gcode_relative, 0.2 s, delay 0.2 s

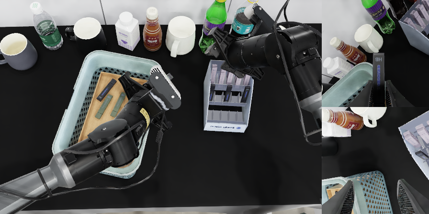R 369 -153 271, 47 31 -83, -44 -73 -53, 45. L 312 -12 244, 74 -34 -58, -64 -60 -48, 13. Camera -5 4 856, 40 -3 -91, -6 -100 1

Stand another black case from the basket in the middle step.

T1 G91 G1 X-4.0 Y16.8 Z-6.7 A3.0 B1.4 C-1.6 S45.5
T2 G91 G1 X0.8 Y-1.7 Z1.9 A0.3 B-1.3 C-1.0 S7.8
